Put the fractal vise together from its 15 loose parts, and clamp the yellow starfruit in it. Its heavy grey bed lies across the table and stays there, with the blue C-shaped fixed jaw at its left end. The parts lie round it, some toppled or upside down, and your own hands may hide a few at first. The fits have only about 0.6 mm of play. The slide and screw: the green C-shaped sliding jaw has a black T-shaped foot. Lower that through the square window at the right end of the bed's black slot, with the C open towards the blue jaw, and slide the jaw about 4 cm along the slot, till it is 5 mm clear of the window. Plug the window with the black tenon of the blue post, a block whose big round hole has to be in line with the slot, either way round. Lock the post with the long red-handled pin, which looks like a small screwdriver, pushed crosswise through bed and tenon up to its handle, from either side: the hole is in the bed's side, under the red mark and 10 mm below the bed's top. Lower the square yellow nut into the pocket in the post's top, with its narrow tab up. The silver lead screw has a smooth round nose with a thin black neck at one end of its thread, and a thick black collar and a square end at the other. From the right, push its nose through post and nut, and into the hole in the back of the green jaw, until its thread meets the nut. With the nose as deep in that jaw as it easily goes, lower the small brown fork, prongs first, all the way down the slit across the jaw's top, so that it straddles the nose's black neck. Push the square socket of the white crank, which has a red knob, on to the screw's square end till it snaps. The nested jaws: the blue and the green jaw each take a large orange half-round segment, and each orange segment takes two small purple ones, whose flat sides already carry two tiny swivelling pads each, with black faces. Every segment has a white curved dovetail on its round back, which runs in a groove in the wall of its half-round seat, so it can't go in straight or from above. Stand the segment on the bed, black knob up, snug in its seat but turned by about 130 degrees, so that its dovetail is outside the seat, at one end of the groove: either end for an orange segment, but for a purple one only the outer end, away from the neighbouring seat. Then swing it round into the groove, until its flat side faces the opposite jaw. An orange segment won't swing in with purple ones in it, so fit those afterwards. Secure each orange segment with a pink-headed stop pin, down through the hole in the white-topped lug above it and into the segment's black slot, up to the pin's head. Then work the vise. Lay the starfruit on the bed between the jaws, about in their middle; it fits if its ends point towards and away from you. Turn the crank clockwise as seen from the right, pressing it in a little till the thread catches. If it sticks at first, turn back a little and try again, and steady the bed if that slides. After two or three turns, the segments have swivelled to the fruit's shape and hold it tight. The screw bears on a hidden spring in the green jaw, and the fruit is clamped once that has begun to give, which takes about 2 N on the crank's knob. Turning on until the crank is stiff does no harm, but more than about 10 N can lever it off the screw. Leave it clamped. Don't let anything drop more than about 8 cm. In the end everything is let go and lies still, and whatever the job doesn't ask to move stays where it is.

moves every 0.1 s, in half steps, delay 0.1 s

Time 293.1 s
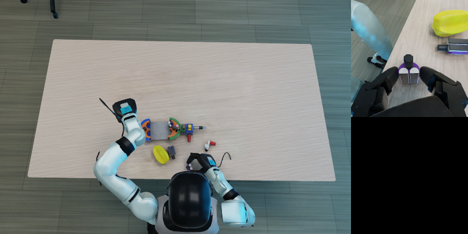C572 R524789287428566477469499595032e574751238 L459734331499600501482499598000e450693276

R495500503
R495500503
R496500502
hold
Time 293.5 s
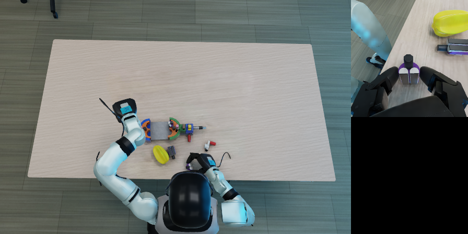C572 R524789287428565478469498595032e574751238 L459734331499600501482499598000e450693276

hold
hold
hold
R498500499499502502525
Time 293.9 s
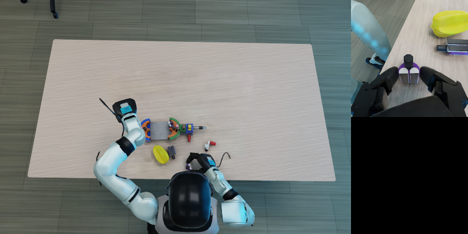C572 R523789287427565478469498595032e574751238 L459734331499600501482499598000e450693276

R500500500500500500525
R500500500500500500520
R500498500502500501514
R500498500502500501510
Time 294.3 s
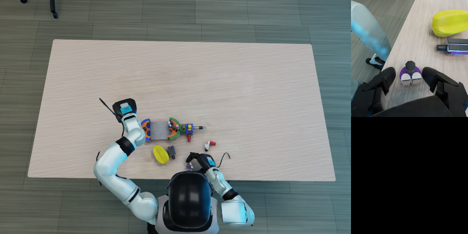C572 R523789287427565478470498595043e574751238 L459734331499600501482499598000e450693276

R500498500502500501508
R502498501500500500507
R502500501500500500506
R500500500500500500506
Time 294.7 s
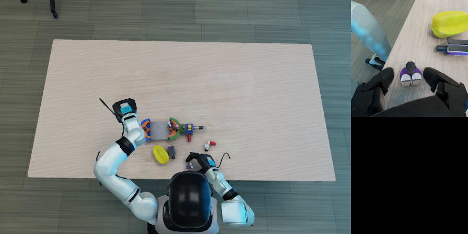C572 R523789287427565479470498595047e574751238 L459734331499600501482499598000e450693276

R500500500500500500506
R500500500500500500505
R502494501500500500505
R504488501500500500505
R509476502500500500505
R510466504500500500505
R507468504500500500505
R505476504502500501505
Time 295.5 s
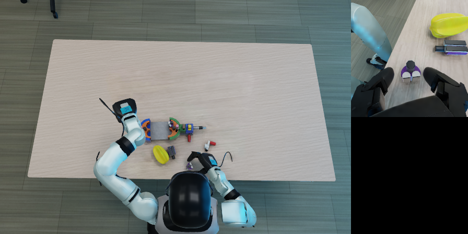C572 R525785287427565478470498595047e576750237 L459734331499600501482499598000e450693276

R503486503502500501505
R502494501500500500505
R500496500500500500505
R500498500500500500505
